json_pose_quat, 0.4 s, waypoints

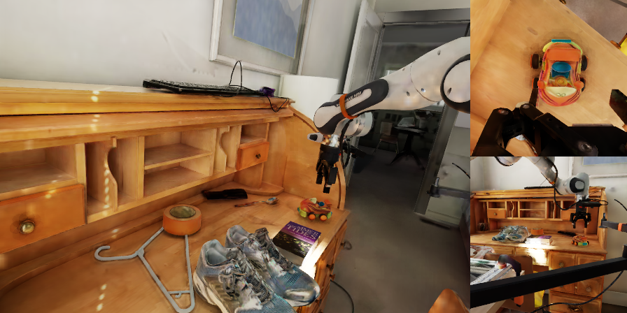R 568 -522 117, 1 0 -100, -53 85 0, 83. Camera 362 466 456, 50 -83 -26, -84 -54 10
{"arm": {"position": [0.568, -0.522, 0.117], "rotation": [0.003, -0.277, 0.961, 0.001], "gripper": 0.083}}

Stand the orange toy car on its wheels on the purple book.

{"arm": {"position": [0.567, -0.533, 0.112], "rotation": [-0.003, -0.279, 0.960, 0.000]}}
